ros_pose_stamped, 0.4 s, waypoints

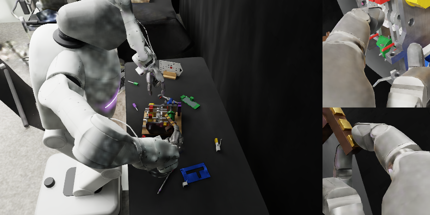R 404 -181 229, 11 99 8, -15 -6 99, 10, tips -41 -86 193, -40 -102 193, -24 -78 97, -5 -82 91, 16 -87 80. L 335 132 142, -30 -65 -70, 88 10 -47, 38, tips -47 72 198, -46 119 198, -25 77 99, -5 79 94, 14 83 85. Camera 259 -829 1058, 8 68 -73, 99 -12 0
right_pose: {position: {x: 0.4039, y: -0.1809, z: 0.2286}, orientation: {x: -0.013, y: 0.678, z: 0.729, w: 0.094}}
right_gripper: {position: 0.0098}
right_thumb: {thumb_x: -0.0406, thumb_y: -0.0856, thumb_z: 0.1929}
right_index: {index_x: -0.0400, index_y: -0.1015, index_z: 0.1935}
right_middle: {middle_x: -0.0243, middle_y: -0.0778, middle_z: 0.0966}
right_ring: {ring_x: -0.0045, ring_y: -0.0817, ring_z: 0.0914}
right_little: {little_x: 0.0162, little_y: -0.0873, little_z: 0.0804}
left_pose: {position: {x: 0.3346, y: 0.1324, z: 0.1417}, orientation: {x: 0.553, y: 0.737, z: -0.379, w: 0.084}}
left_gripper: {position: 0.0379}
left_thumb: {thumb_x: -0.0475, thumb_y: 0.0717, thumb_z: 0.1978}
left_index: {index_x: -0.0464, index_y: 0.1191, index_z: 0.1981}
left_middle: {middle_x: -0.0253, middle_y: 0.0768, middle_z: 0.0993}
left_ring: {ring_x: -0.0053, ring_y: 0.0792, ring_z: 0.0940}
left_little: {little_x: 0.0137, little_y: 0.0828, little_z: 0.0846}

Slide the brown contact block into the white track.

right_pose: {position: {x: 0.4714, y: -0.0834, z: 0.3026}, orientation: {x: 0.091, y: 0.632, z: 0.742, w: 0.203}}
right_gripper: {position: 0.0000}
left_pose: {position: {x: 0.3461, y: 0.1211, z: 0.1797}, orientation: {x: 0.385, y: 0.746, z: -0.540, w: 0.068}}
left_gripper: {position: 0.0367}
